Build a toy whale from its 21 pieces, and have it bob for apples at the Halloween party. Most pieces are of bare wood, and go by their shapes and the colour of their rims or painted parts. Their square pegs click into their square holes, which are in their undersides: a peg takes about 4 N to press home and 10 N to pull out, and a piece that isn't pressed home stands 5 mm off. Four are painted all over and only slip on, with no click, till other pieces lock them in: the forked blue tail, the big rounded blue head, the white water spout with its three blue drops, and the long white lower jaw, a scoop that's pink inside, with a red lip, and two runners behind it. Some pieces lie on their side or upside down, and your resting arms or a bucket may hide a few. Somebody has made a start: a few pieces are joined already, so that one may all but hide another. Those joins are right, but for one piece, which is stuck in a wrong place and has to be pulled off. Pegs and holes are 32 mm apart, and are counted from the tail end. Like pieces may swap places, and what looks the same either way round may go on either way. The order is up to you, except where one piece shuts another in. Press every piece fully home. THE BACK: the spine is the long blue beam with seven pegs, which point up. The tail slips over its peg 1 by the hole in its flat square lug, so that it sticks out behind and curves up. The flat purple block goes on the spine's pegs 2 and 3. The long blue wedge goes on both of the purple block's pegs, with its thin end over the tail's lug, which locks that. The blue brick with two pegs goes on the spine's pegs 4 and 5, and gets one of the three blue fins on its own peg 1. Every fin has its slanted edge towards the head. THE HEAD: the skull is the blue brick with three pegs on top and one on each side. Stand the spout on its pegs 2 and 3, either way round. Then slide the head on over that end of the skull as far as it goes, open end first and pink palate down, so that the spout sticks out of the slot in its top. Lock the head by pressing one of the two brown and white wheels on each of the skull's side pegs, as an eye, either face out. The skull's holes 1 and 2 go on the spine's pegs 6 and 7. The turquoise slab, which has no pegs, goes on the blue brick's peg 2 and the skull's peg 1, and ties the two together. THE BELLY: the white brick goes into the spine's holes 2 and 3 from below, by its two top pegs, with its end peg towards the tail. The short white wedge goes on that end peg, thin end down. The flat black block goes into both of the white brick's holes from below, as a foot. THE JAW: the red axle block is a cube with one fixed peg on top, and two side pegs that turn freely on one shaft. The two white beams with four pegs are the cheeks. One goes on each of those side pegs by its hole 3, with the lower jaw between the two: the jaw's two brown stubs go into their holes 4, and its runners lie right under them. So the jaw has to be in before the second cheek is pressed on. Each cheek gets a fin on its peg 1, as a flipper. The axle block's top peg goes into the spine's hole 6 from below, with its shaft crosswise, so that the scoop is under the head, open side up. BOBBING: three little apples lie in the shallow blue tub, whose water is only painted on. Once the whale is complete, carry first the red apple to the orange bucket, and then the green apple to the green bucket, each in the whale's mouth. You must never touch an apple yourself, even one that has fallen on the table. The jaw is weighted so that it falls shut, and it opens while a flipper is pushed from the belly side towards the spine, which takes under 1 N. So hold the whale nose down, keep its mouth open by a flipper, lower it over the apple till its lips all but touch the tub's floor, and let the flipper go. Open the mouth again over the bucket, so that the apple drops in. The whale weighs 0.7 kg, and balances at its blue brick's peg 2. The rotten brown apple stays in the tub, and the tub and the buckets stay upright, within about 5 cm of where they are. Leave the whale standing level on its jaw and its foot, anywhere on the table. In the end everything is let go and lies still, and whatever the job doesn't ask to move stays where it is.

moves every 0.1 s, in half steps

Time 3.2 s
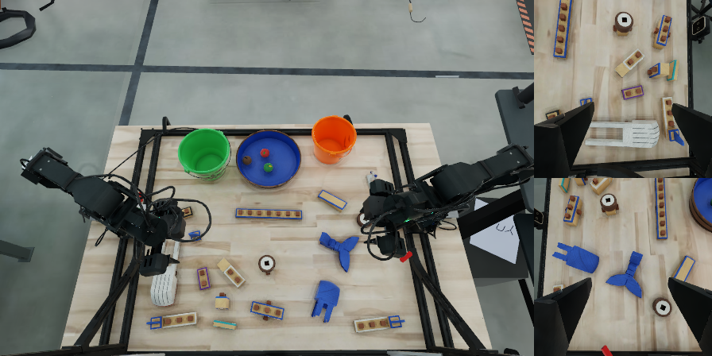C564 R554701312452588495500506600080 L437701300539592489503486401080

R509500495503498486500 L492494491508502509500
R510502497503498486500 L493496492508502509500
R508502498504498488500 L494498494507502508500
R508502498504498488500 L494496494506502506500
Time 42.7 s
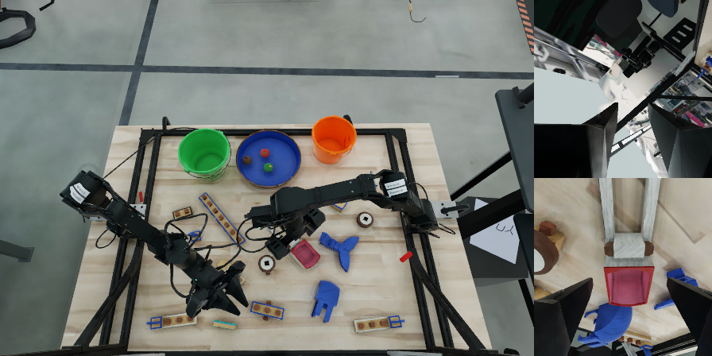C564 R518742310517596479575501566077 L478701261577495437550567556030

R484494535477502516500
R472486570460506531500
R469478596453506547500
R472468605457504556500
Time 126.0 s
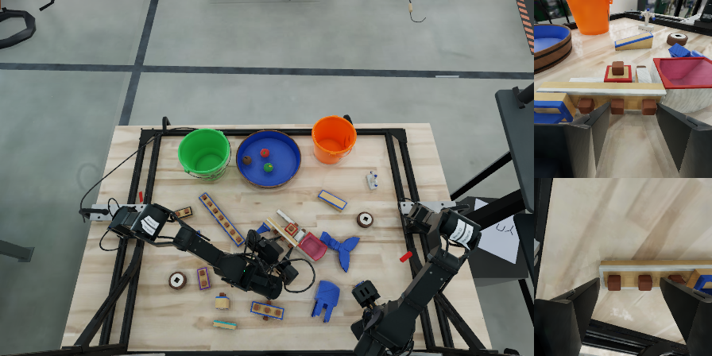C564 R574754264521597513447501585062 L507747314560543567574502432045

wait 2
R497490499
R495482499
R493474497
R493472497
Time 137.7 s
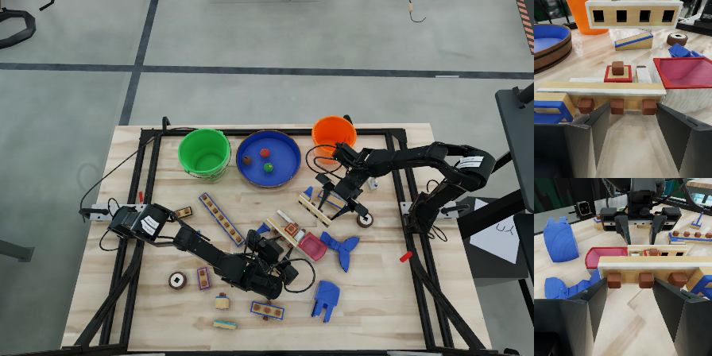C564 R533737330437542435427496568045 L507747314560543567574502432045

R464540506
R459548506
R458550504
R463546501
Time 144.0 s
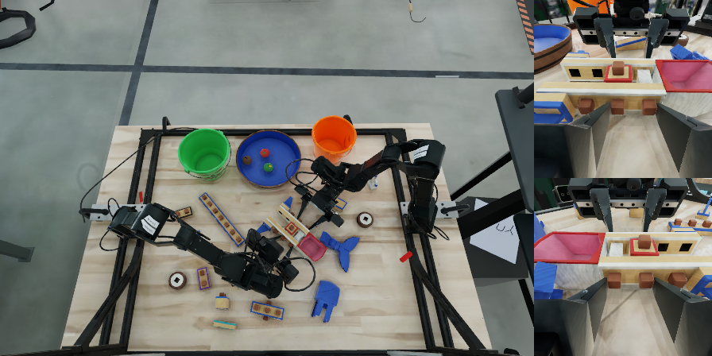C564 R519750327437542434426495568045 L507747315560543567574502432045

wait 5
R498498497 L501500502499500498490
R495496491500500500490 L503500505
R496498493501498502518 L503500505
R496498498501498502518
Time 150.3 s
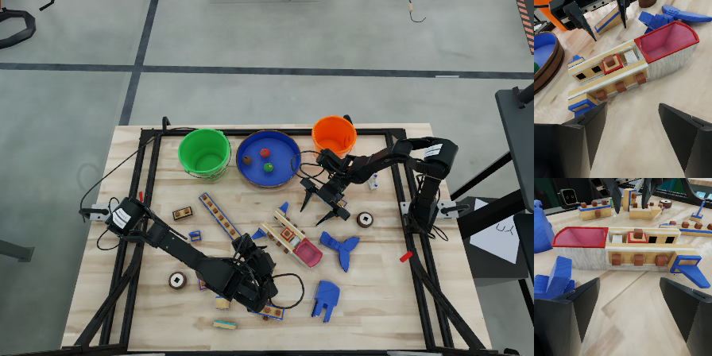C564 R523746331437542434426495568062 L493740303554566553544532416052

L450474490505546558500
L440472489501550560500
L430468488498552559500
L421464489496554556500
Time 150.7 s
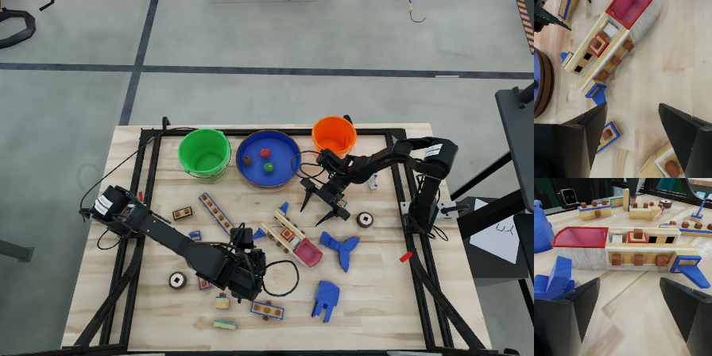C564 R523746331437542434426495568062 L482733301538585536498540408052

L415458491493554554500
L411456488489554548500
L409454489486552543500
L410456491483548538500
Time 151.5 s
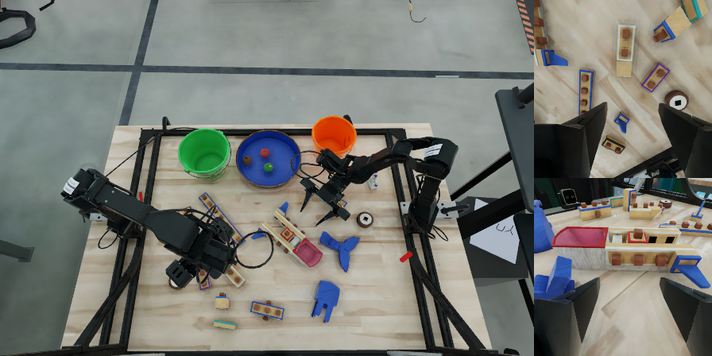C564 R523746331437542434426495568062 L452717297503600504433505426052

L473484498493512509500
L487494498498504504500
L496498500
hold
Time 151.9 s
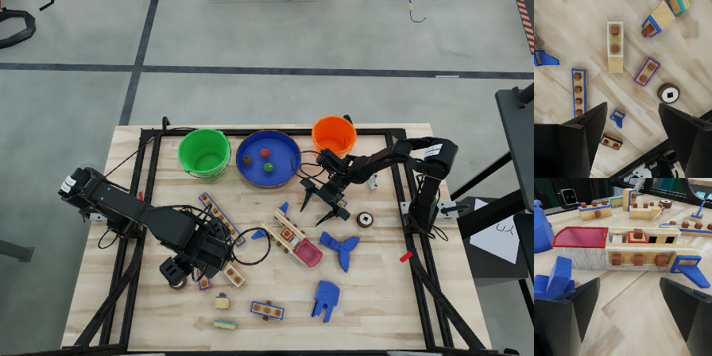C564 R523746331437542434426495568062 L450715296501600502431502428052

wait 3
L513512494
L545546478
L577586465
L588614461
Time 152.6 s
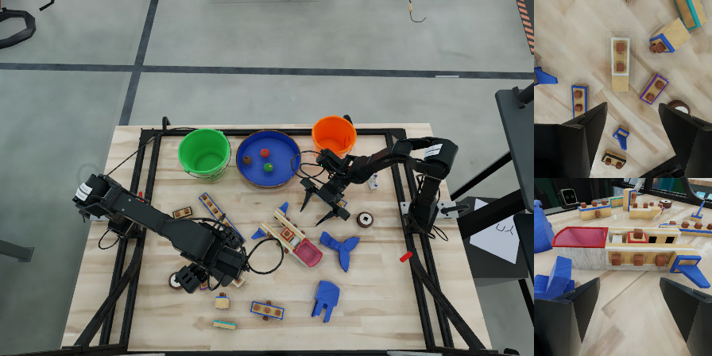C564 R523746331437541434426495568062 L460727292500600502431502428052

L578612467
L552580478
L523536491
L505508497
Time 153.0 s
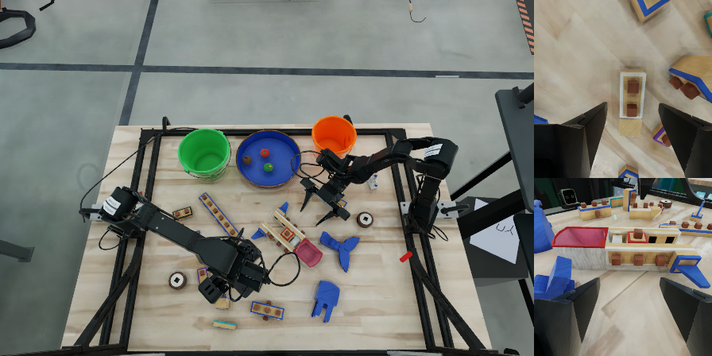C564 R523746331437541434426495568062 L469741288501600502431502428052

hold
hold
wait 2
L502512499
L502522499
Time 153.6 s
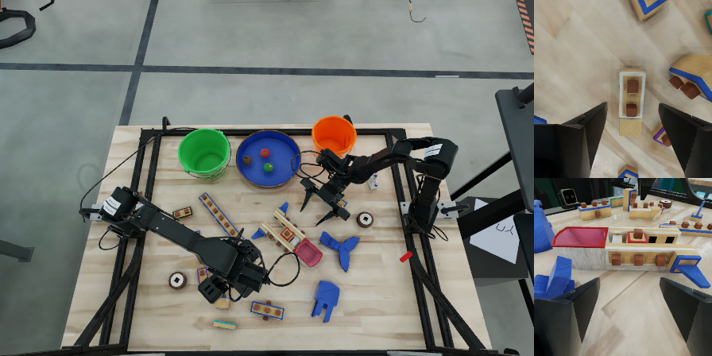C564 R523746331437541434426495568062 L469742288500600502431502428052

L500530500
L498520501
L500520500
L500526500
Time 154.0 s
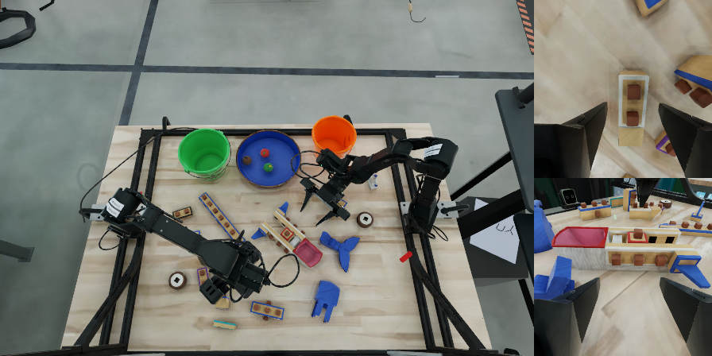C564 R523746331437541434426495568062 L469746288500600502431502428052

L498520501
L498514501
L500516500
L500514500
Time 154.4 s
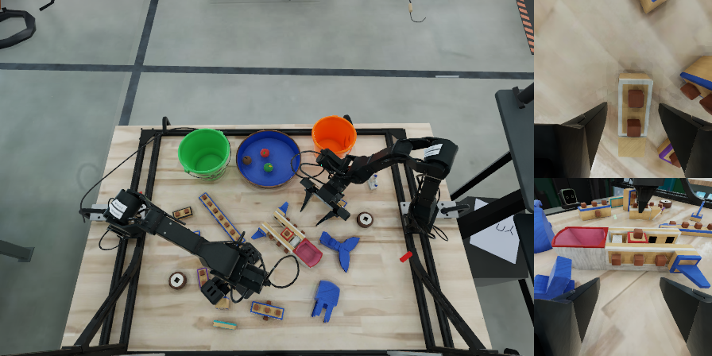C564 R523746331437541434426495568062 L469749288500600502431502428052

L498512501
L498506501500502500463
L498504501500502500463
L499500498500500500476
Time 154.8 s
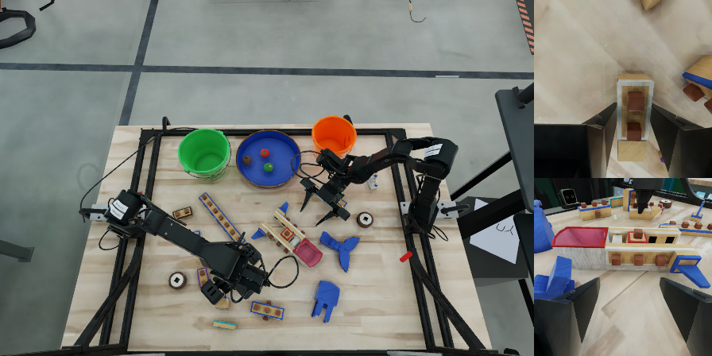C564 R523746331437541434426495568062 L469751288501600502431502428031

L497502499500500500486
L500500500500500500485
L500500500500500500485
L482474509
L459450518
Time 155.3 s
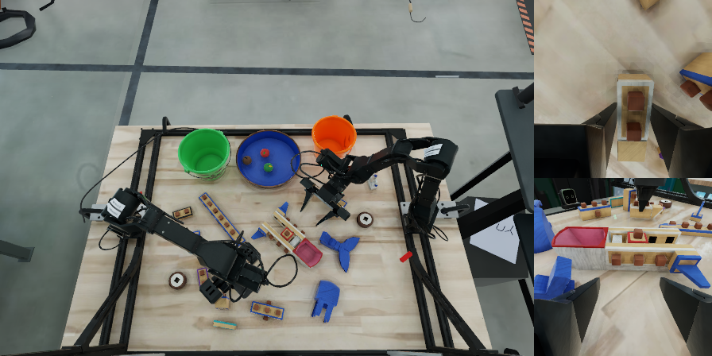C564 R523746331437541434426495568062 L467747289501600501431502428031

L452438522
L448438522
L451438523
L451436523
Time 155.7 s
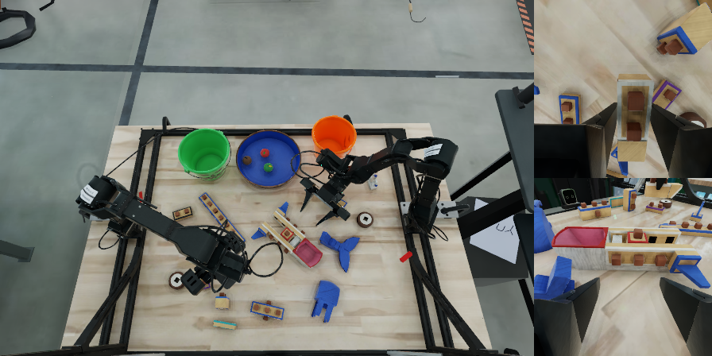C564 R523746331437541434426495568062 L457734293501600502431502428031

L471462513
L490488503
hold
hold
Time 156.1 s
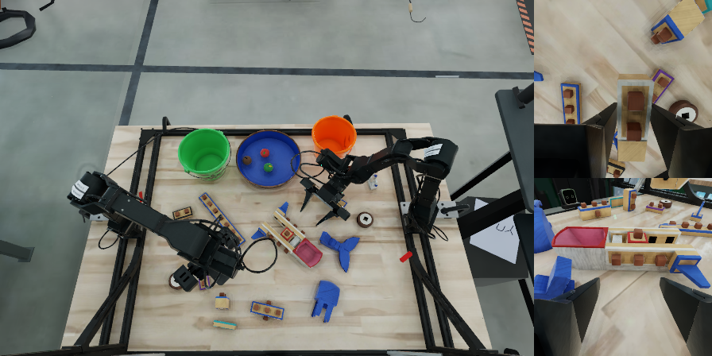C564 R523746331437541434426495568062 L454731295501600502431502428031

hold
L497500511501496502490
L490502538501482502490
L481504577500462500490
L468508606500444500490
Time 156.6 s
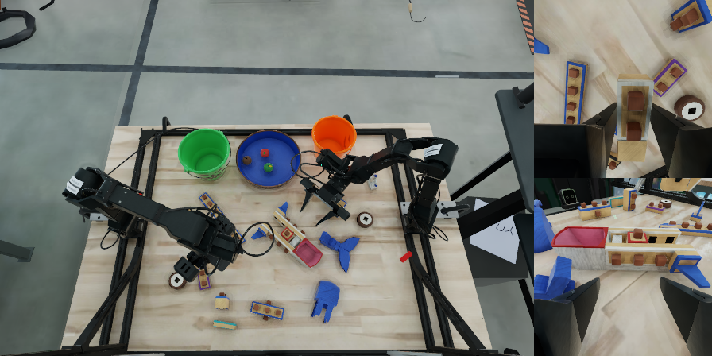C564 R523746331437541434426495568062 L451731305500600502444502417031

L451514620498432501490
L432520623498426501490
L417524615498422501490
L412530598500424500490
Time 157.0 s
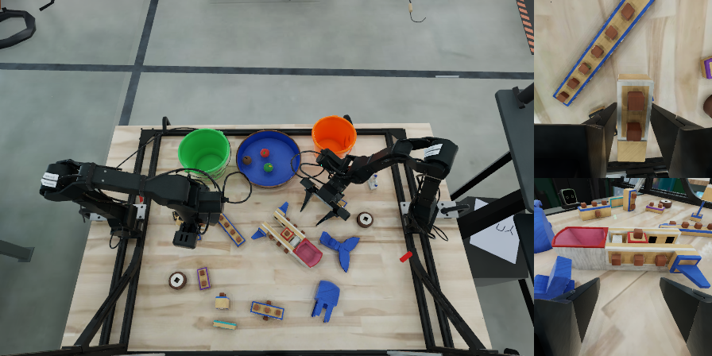C564 R523746331437541434426495568062 L437735328499600502493502400031

L413532576500428500490
L421532555500438500490
L438526537500454500490
L463516520500472500490
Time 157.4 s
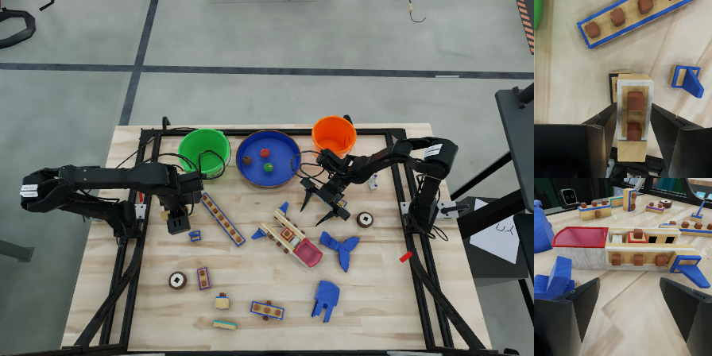C564 R523746331437541434426495568062 L422740338498600502531502405031

L485506507500488500490
L496502500
hold
hold
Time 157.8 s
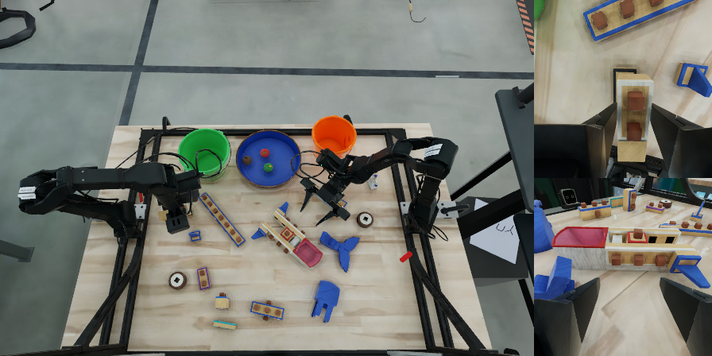C564 R523746331437541434426495568062 L421741338498600502534502406031

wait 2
L499504505
L497512514497500499490
L496514516
L496508509
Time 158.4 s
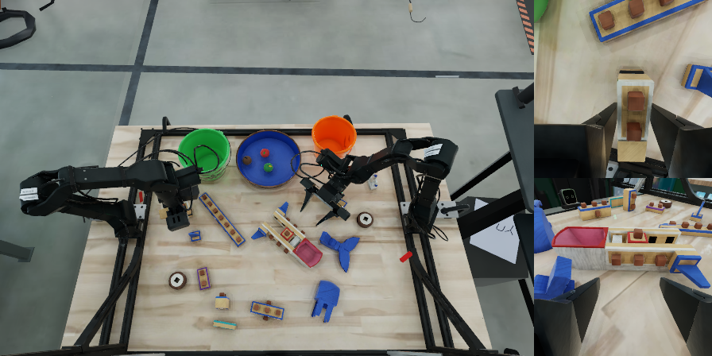C564 R523746331437541434426495568062 L420743341499600501534501406031

hold
hold
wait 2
L500504500
L499506498
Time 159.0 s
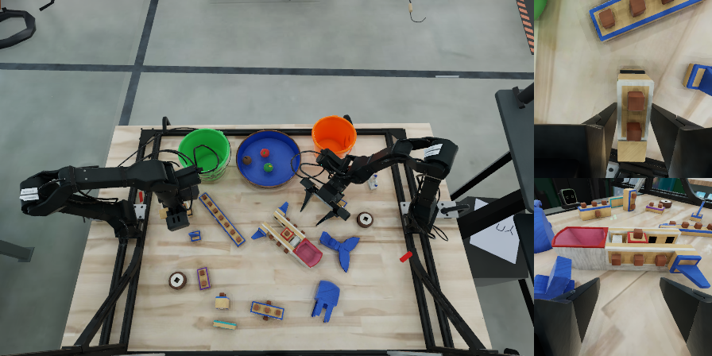C564 R523746331437541434426495568062 L420743341499600500534501406031

L501508497
L502508499
L501510502
L501510502
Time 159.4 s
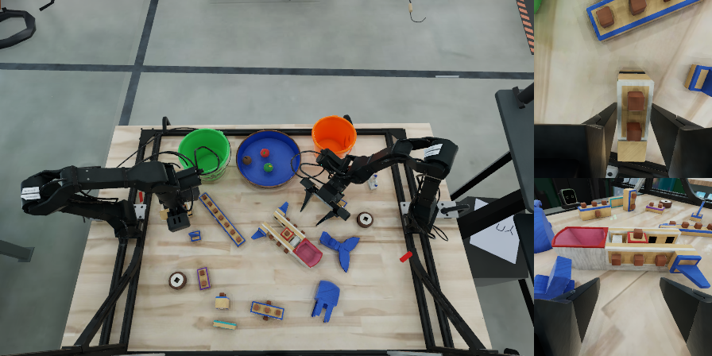C564 R523746331437541434426495568062 L420745341499600501535501406031

L500506500
L497506499
L496508498499500503490
L493510497
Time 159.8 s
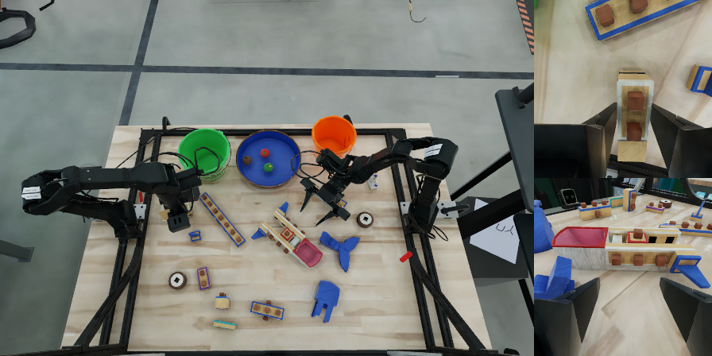C564 R523746331437541434426495568062 L420746341499600501535501406031

L492510498
L492510498498500504490
L493510497
L500500500500500500490
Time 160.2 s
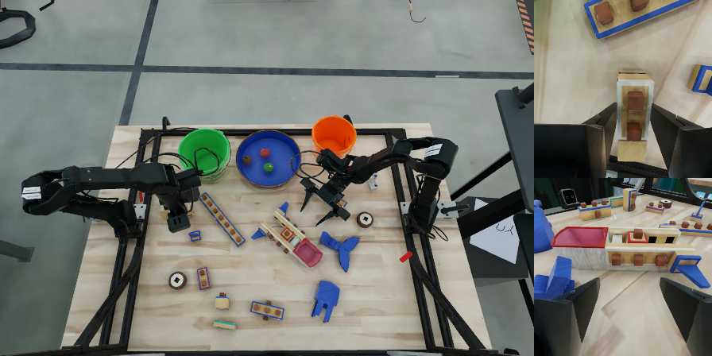C564 R523746331437541434426495568062 L420747340499600500535501406031

L500500500
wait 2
L498470501
L499440498
L503452501
L501484502
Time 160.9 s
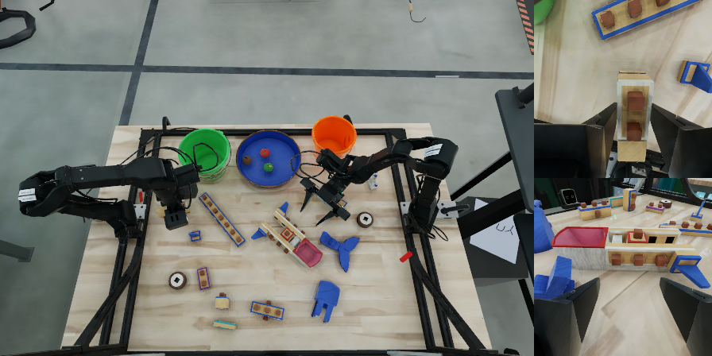C564 R523746331437541434426495568062 L420739340498600500535501406031

L501498502
hold
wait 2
L505498501500502500490
L518490503501510497490
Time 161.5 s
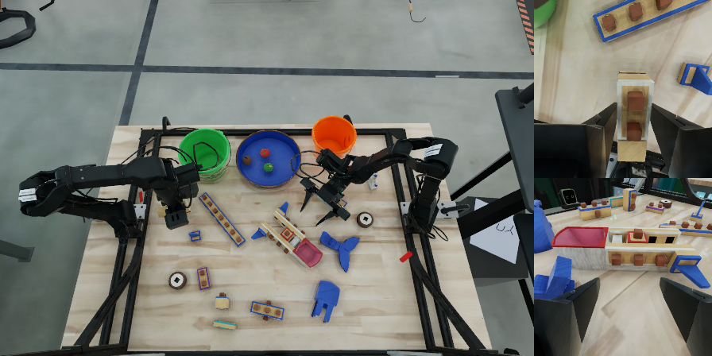C564 R523746331437541434426495568062 L421739341498600500534501406031

L535484507502518499490
L556476511500526500490
L573472512500534500490
L586472511502540499490
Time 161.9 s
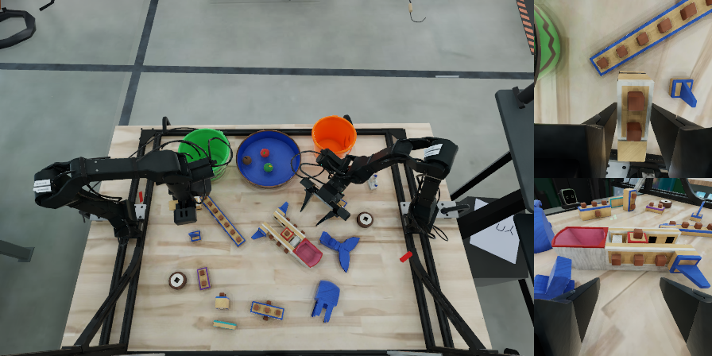C564 R523746331437541434426495568062 L433734343499600500515501401031

L598476511502544499490
L607482508502548499490
L614488504502550499490
L617498500502552499490
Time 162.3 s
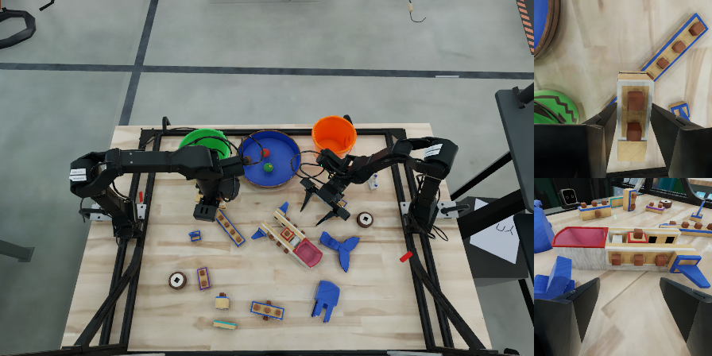C564 R523746331437541434426495568062 L455732344500600501481501402031

L616506495502552499490
L610514490503550501490
L601520486503548501490
L591524485500544500490
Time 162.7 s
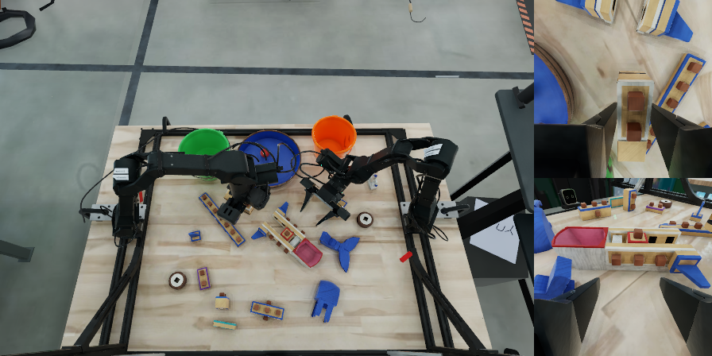C564 R523746331437541434426495568062 L476735342500600501450501414031

L577526484500538500490
L562524486502530499490
L546520487502522499490
L526512493500514500490
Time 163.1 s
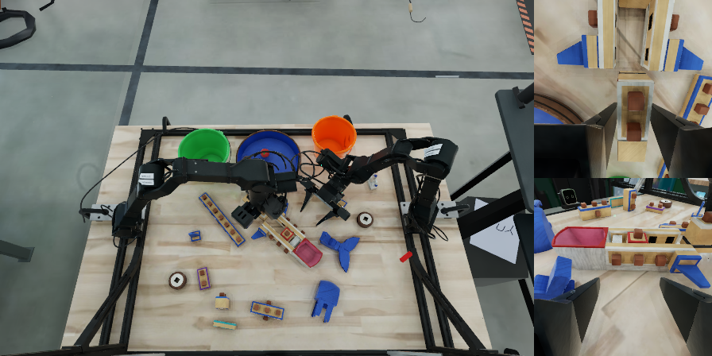C564 R523746331437542434426495568062 L488740339500600501434501425031

L510506497
hold
hold
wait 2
L502512499
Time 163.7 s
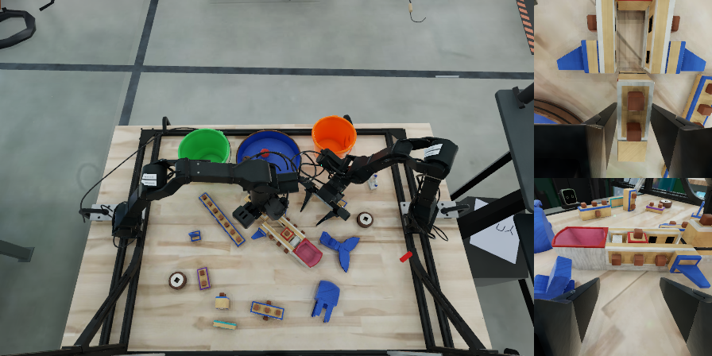C564 R523746331437542434426495568062 L488741339500600501432500427031

L503524501502498499490
L503526501
L501518502
L503512501
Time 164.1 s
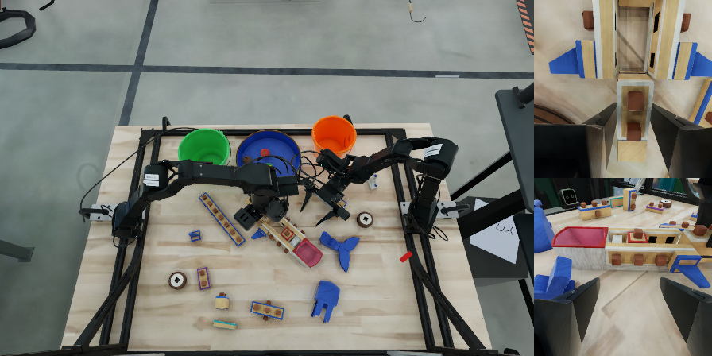C564 R523746331437542434426495568062 L489745339500600501433501426031

L500512500
L500508500
L500504500500500500519
L500502500500500500519
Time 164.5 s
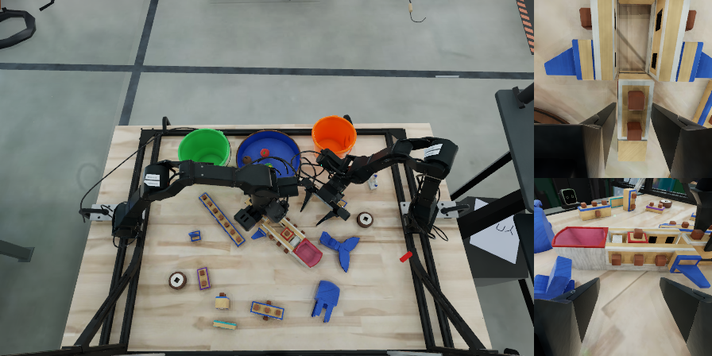C564 R523746331437542434426495568062 L489746339500600501433501426040

L500500500500500500515
hold
hold
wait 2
L500490500
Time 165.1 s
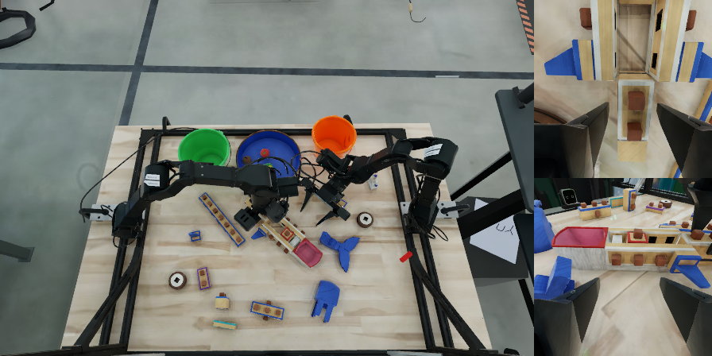C564 R523746331437541434426495568062 L489746339500600501433501426048

L498480501
L499472503
L500472500
L502470499
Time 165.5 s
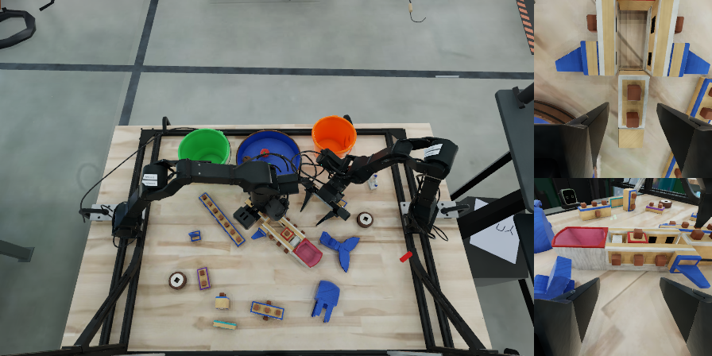C564 R523746331437541434426495568062 L489741339500600501433501426048

L499472498
L480460498
L462450495
L471466494
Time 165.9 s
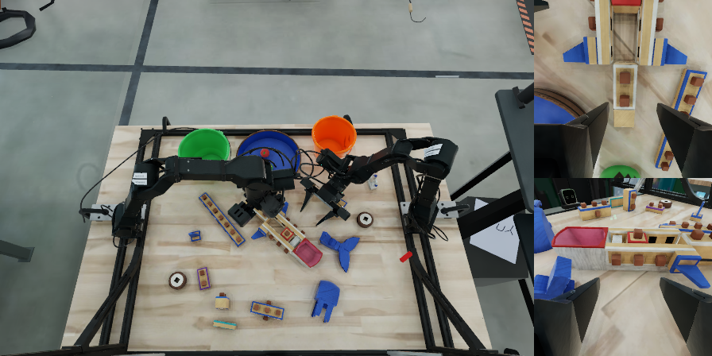C564 R523746331437541434426495568062 L485733339501600501433501426048

L490488499
hold
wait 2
L496502500
L485504502500504500500
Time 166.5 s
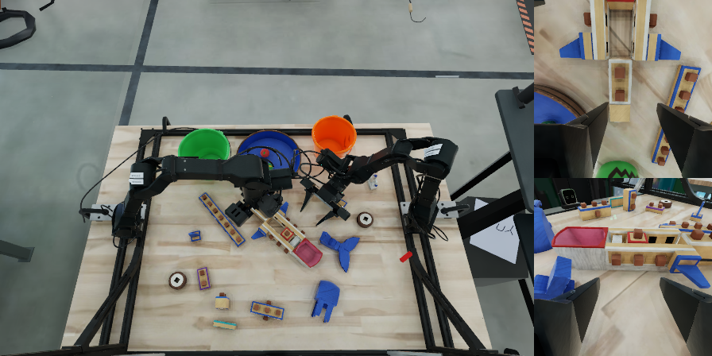C564 R523746331437541434426495568062 L483733338500600501433501426048

L469512502
L454516505502506499500
L438522505501508502500
L428526501500510500500
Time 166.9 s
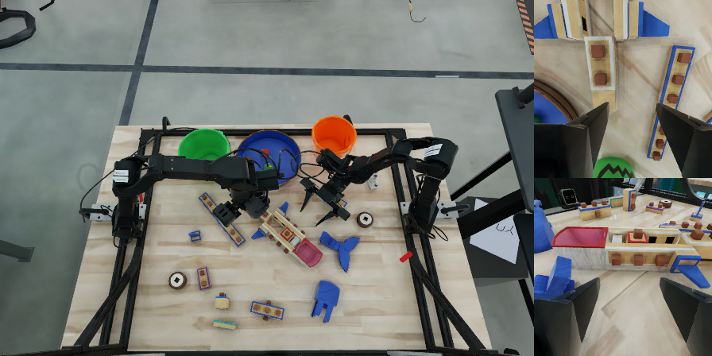C564 R523746331437541434426495568062 L473736339500600502430501429048

L423532500501510502500
L421534501502508499500
L425534499500508500500
L432532499501506502500
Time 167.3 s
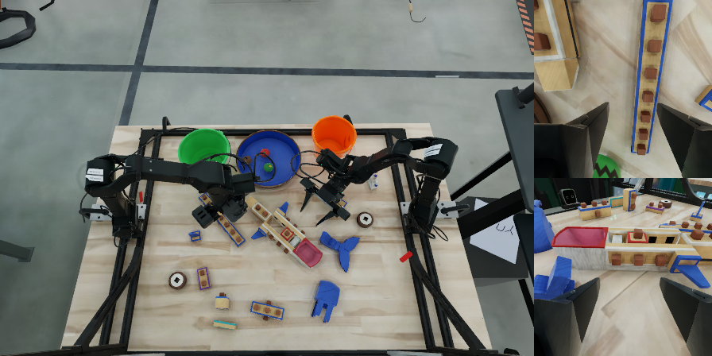C564 R523746331437541434426495568062 L458742339501600502426502433048

L447524497500506500500
L467516496
L487506498
hold
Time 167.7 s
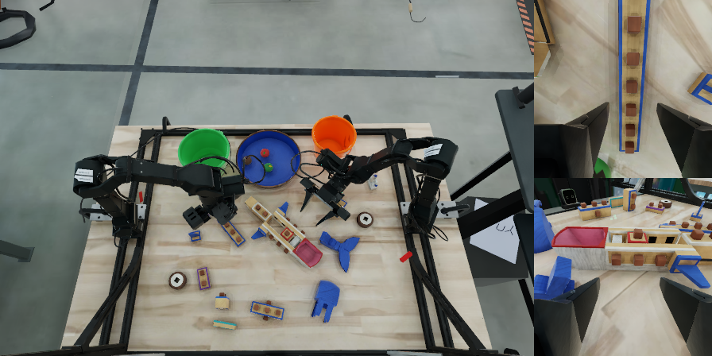C564 R523746331437541434426495568062 L452744338501600502424502435048

hold
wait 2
L500512500
L500524500
L501530502
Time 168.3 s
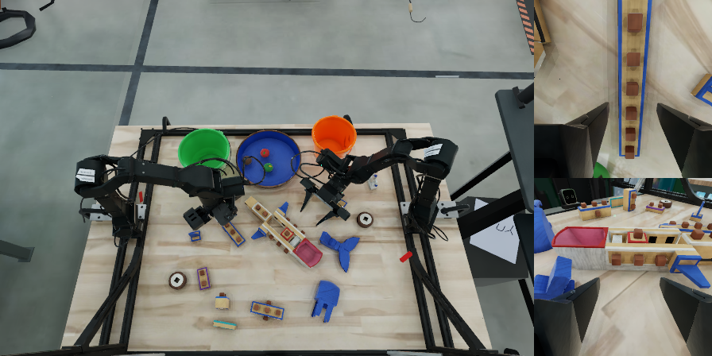C564 R523746331437541434426495568062 L452747338501600502424502435048

L501530502
L500530500
L500520500
L500512500
